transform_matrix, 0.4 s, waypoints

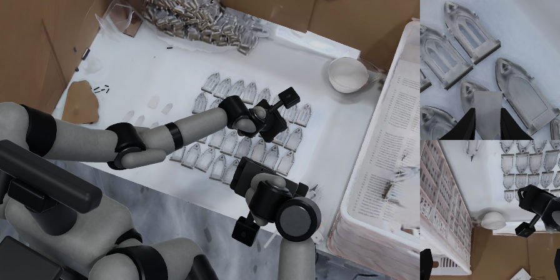R 275 -259 331, 56 -3 -83, 3 100 -1, 89. L 587 -173 52, 54 -38 -75, -57 -82 0, 18. Camera -187 -363 1270, 45 24 -86, 47 -88 0
right matrix: -0.826 0.027 0.563 0.275 0.014 1.000 -0.026 -0.259 -0.564 -0.014 -0.826 0.331; gripper: 0.089
left matrix: 0.620 -0.566 0.544 0.587 -0.423 -0.825 -0.376 -0.173 0.661 0.003 -0.751 0.052; gripper: 0.018

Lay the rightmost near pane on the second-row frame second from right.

left matrix: 0.619 -0.563 0.547 0.581 -0.424 -0.826 -0.370 -0.173 0.661 -0.003 -0.751 0.039; gripper: 0.011
